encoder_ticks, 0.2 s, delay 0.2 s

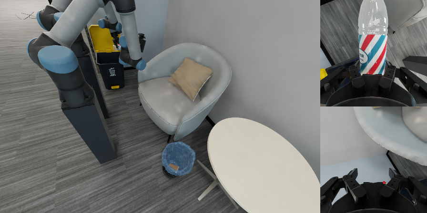R joints -150 -36 113 -237 -75 91, 500 262 794, 65 67 -35, -33 -16 -93, 85. L joints -132 -37 102 -152 -106 74, 348 736 577, 17 -22 -96, -45 -89 13, 63. Camera 161 -823 1242, 33 59 -74, 92 -38 11
337,1641,3337,-643,1199,3086,85,548,1632,3203,320,843,2893,63

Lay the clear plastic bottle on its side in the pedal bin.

337,1641,3337,-643,1199,3086,85,731,1755,3147,266,785,2932,23
